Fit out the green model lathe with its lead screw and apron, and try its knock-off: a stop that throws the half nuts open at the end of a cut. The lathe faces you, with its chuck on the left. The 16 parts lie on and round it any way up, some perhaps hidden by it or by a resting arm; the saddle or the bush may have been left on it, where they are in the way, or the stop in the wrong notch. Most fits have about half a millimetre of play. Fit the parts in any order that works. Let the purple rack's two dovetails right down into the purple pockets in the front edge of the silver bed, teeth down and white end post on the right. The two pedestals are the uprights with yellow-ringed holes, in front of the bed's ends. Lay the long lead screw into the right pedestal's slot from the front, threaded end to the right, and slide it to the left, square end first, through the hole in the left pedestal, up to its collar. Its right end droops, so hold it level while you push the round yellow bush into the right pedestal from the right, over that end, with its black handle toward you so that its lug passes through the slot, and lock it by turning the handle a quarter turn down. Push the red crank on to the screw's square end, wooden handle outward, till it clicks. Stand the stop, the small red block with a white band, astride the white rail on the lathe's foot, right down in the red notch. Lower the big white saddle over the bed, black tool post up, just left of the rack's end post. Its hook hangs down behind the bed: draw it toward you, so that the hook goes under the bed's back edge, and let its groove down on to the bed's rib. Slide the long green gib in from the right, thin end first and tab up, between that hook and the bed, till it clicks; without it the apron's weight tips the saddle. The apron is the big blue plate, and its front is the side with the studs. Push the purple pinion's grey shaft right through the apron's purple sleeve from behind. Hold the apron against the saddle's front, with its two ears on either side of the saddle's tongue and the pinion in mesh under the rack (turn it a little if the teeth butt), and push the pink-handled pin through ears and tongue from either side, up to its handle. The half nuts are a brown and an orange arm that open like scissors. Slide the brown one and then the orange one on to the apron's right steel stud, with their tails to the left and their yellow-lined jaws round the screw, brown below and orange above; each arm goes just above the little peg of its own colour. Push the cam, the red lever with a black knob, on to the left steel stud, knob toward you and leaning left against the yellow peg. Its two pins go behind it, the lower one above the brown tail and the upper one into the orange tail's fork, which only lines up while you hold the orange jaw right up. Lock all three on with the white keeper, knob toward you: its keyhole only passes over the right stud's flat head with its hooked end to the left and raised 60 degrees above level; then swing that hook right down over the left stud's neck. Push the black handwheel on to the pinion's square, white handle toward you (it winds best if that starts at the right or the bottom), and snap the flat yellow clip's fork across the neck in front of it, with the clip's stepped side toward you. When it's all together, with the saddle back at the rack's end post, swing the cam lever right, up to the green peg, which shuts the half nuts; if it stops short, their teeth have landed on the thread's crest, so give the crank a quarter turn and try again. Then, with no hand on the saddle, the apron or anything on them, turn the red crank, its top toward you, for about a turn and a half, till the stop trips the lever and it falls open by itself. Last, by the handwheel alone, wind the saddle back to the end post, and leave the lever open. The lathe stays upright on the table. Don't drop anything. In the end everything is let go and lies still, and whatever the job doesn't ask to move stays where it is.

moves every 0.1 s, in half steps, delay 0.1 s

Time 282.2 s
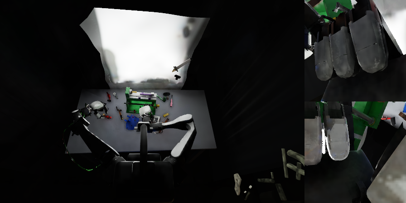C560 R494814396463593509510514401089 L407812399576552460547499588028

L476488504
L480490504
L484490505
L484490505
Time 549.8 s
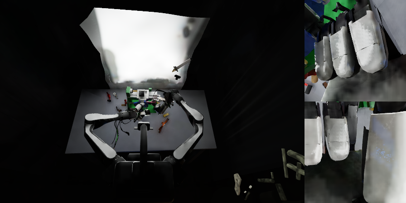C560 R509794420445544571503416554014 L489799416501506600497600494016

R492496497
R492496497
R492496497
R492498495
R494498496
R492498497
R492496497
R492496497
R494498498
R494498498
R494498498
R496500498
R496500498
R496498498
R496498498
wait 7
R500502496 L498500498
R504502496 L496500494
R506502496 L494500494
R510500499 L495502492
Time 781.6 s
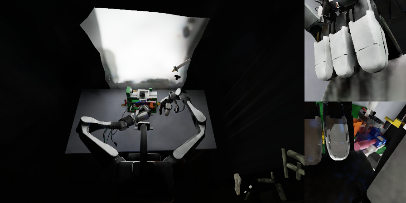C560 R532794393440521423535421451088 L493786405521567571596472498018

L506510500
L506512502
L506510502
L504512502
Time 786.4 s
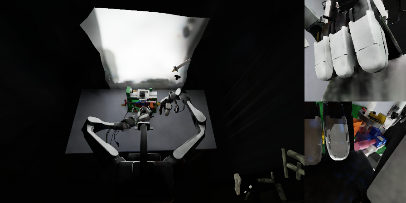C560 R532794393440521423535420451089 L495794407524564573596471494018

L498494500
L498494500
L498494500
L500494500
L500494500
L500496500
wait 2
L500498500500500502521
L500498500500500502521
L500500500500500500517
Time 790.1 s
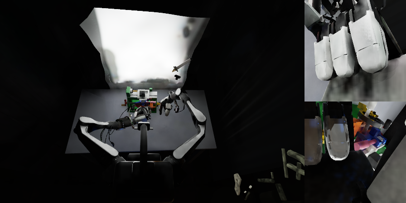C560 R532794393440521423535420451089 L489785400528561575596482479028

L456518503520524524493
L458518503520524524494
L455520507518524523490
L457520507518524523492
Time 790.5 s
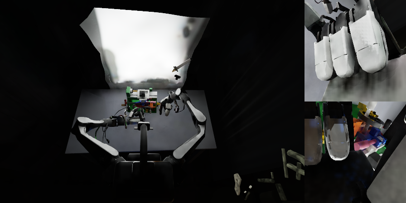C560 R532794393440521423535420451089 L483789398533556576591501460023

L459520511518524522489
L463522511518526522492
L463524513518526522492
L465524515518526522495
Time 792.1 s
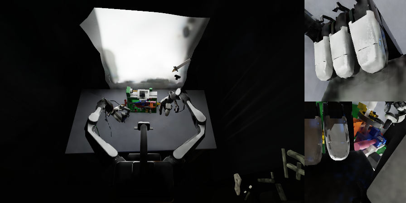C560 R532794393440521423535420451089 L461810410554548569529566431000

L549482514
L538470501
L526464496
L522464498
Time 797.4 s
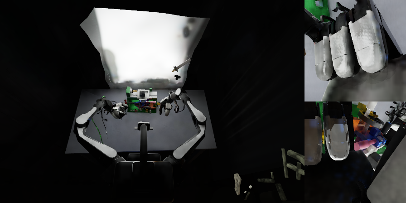C560 R532794393440521423535420451089 L453802414549528583504594466002

L466504499533512519509
L470502500533514517508
L472504500531516516510
L472504500531516518508
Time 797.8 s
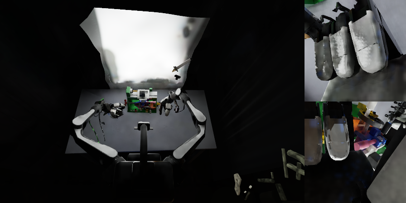C560 R532794393440521423535420451089 L447803415555515582490599489007

L472504502531518518510
L474502502529518518509
L474504504529518518510
L476502502529520518509
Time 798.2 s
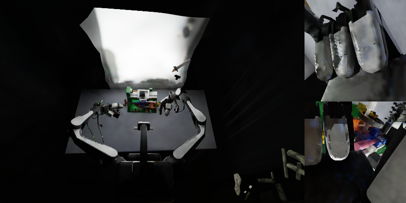C560 R532794393440521423535420451089 L443804415564506576477597512013

L473504506527518520510
L473504508527518520508
L477506508527520520510
L479508508527522520509
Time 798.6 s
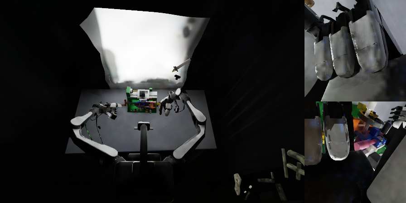C560 R532794393440521423535420451089 L439805416574502567467588534019

L479508510525522520510
L477508514525520520508
L477508516526520522509
L479510516526522522508
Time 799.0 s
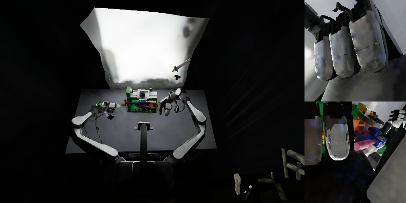C560 R532794393440521423535420451089 L435807419584503555462575554025

L483510515525522520507
L483510517523520520506
L483510517525522520505
L484510519525524520500
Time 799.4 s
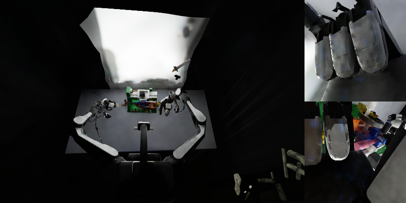C560 R532794393440521423535420451089 L432808421591507542462559572028

L486512519523526520500
L488512519523526520500
L491514517523526520500
L493514517523526518500
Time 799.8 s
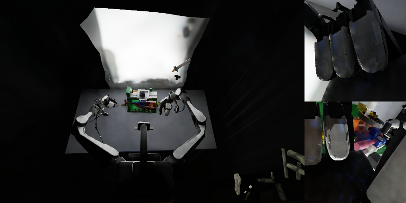C560 R532794393440521423535420451089 L430810425595515526470541586028

L497516516521528518500
L501516514519528518500
L505518512517528515500
L505518508515526513500
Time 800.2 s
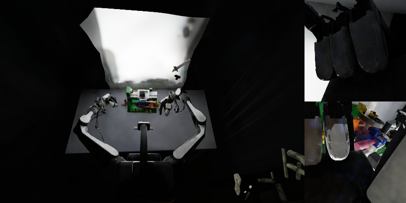C560 R532794393440521423535420451089 L430813427597524509485526595028

L504514506511518509500
L504514502507516509500
L502514498505516508500
L504514498505516508500
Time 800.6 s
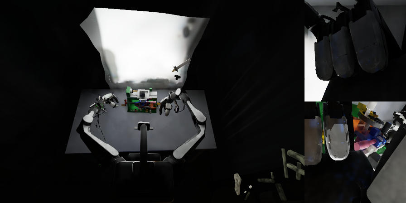C560 R532794393440521423535420451089 L432815428595530498496519598028

L506514498506518506500
L504508500504510504500
L500504502
hold
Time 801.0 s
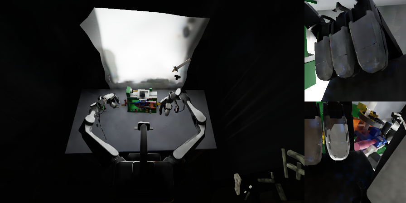C560 R532794393440521423535420451089 L433817427594533492503516599028

hold
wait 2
L516498495
L531496488
L535494487
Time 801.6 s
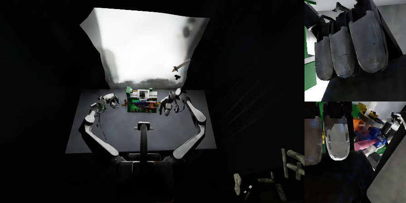C560 R532794393440521423535420451089 L434817427593535493502516599028

L533494491
L528498496
L522498498
L520500498
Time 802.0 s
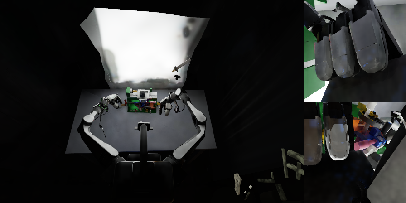C560 R532794393440521423535420451089 L440817426594534492503516599028

L516500499
L516500499
L516500499
L518500497
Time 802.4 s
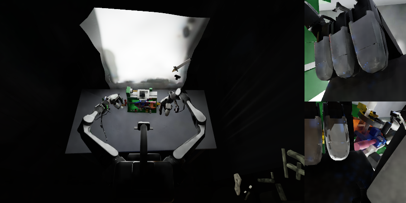C560 R532794393440521423535420451089 L443817425594534492503516599028

L512500499
L508500499
hold
hold
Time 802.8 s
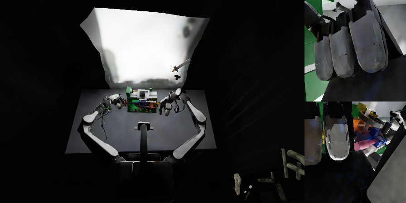C560 R532794393440521423535420451089 L444817425594534492503516599028

hold
L500500500498500498469
L500498500498500498469
L500500500500500500483
L498500500500500500489
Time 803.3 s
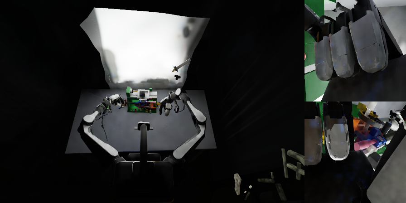C560 R532794393440521423535420451089 L444817425594533492503517599015

L500500500500500500489
L500500500500500500489
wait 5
L499502510
L498504520
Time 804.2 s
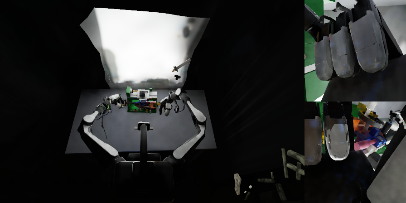C560 R532794393440521423535420451089 L445817425594532491503518598015

L496502526
L498500526
L496496526
L496494526
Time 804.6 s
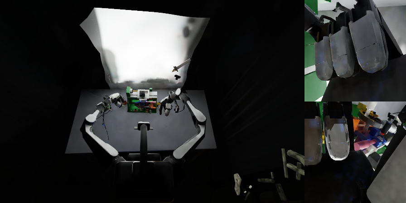C560 R532794393440521423535420451089 L445817429594532491503518598015

L496488524
L496486522
L494480520
L492476519502498502490
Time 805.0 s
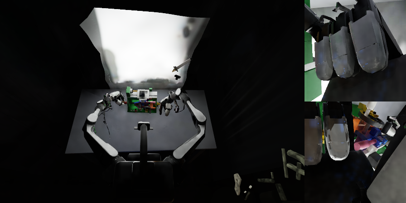C560 R532794393440521423535420451089 L445815433594532491504518598015

L495474514
L497474510
L496474504
L496476500
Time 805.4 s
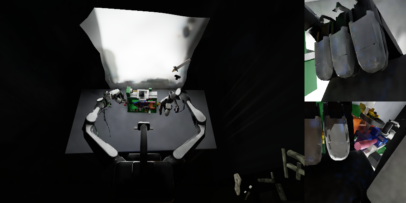C560 R532794393440521423535420451089 L445811435594533492503517598015

L494476496
L495476492
L495478488
L495480486
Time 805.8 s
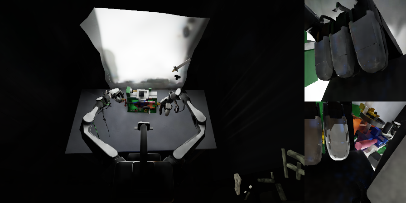C560 R532794393440521423535420451089 L445806433594533492503517598015

L493484481
L494488479
L493494485
L495496488
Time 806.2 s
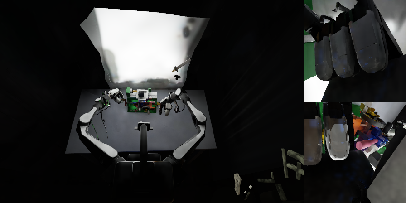C560 R532794393440521423535420451089 L445804430594533491503517599014

L495496486
L495496486
L495498486
L495500484
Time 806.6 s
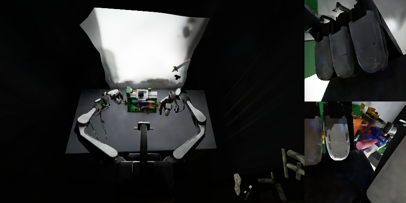C560 R532794393440521423535420451089 L445803428594533492503516599014

L495502484
L495500490
L496500496
L496500498
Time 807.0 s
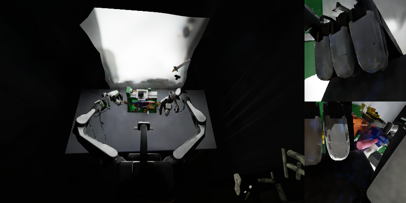C560 R532794393440521423535420451089 L445804426594533492503517599014

L496500500
L496500500
L496498500
L496498500
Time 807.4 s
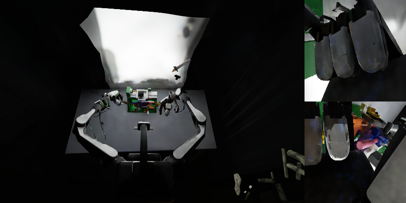C560 R532794393440521423535420451089 L445804426594533492503517599014

L496498502
hold
hold
hold
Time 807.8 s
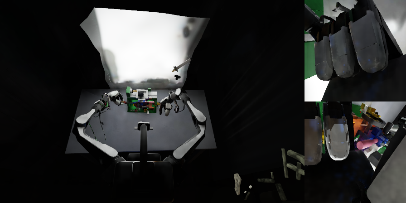C560 R532794393440521423535420451089 L445804425594533492503517599014

L499502492
L499506484
L500512480
L500514480
L501518482
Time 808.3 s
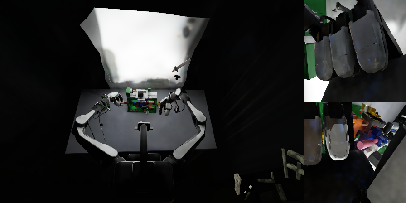C560 R532794393440521423535420451089 L445805423594533493502517599014

L501522482498502498490
L499524488
L497528492500502502490
L498530496
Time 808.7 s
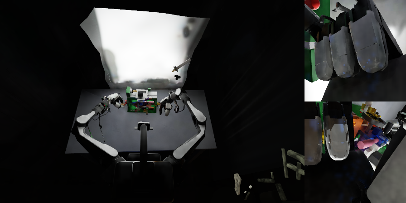C560 R532794393440521423535420451089 L444808421595531492503516599014

L500532498
L502530502
L502528506
L501526512
